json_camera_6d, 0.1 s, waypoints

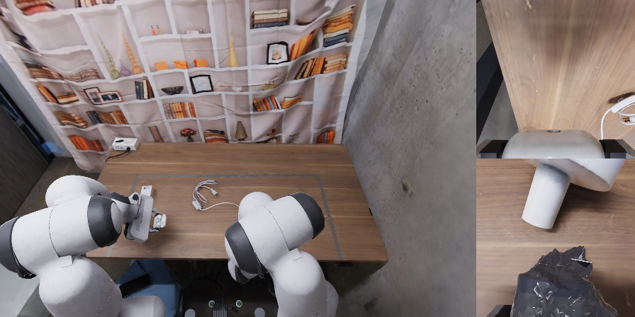R 53 366 1113, 2 47 88, 100 2 -3, 43. L -348 272 1085, 71 43 57, -9 -74 67, 60. Camera 1141, 0 -67 -74
{"right": {"position": [0.053, 0.366, 1.113], "rotation": [0.031, -0.884, 0.466, 0.999, 0.018, -0.033], "gripper": 0.043}, "left": {"position": [-0.348, 0.272, 1.085], "rotation": [-0.703, 0.524, 0.482, -0.092, -0.738, 0.668], "gripper": 0.060}}

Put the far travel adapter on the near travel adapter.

{"right": {"position": [0.052, 0.371, 1.124], "rotation": [0.015, -0.896, 0.444, 1.000, 0.013, -0.008], "gripper": 0.040}, "left": {"position": [-0.348, 0.272, 1.086], "rotation": [-0.702, 0.523, 0.483, -0.091, -0.739, 0.668], "gripper": 0.057}}
